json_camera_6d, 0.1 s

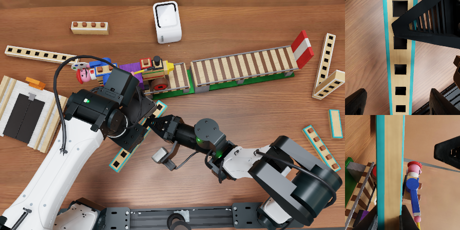R -61 18 796, -91 -33 26, -18 -26 -95, 15. L -107 48 739, 17 24 96, 79 55 -28, 56. Camera 910, 1 -31 -95
{"right": {"position": [-0.061, 0.018, 0.796], "rotation": [-0.384, 0.906, -0.178, -0.178, -0.262, -0.949], "gripper": 0.015}, "left": {"position": [-0.107, 0.048, 0.739], "rotation": [0.594, -0.798, 0.100, 0.787, 0.550, -0.279], "gripper": 0.056}}

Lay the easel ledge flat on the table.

{"right": {"position": [-0.061, 0.018, 0.796], "rotation": [-0.384, 0.906, -0.178, -0.178, -0.262, -0.949], "gripper": 0.000}, "left": {"position": [-0.107, 0.048, 0.741], "rotation": [0.594, -0.797, 0.104, 0.787, 0.550, -0.281], "gripper": 0.058}}
